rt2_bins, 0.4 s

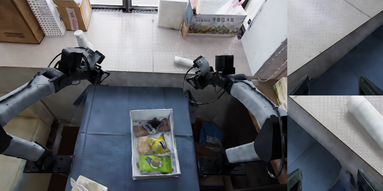R 382 -273 62, 58 47 -66, 66 -75 5, 62. L 372 160 107, 61 -53 -58, -65 -76 2, 57. Camera -150 -23 739, 53 -1 -85, 1 -100 2

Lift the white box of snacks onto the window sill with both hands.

0 79 139 126 132 131 71 123 85 58 103 137 134 69 139
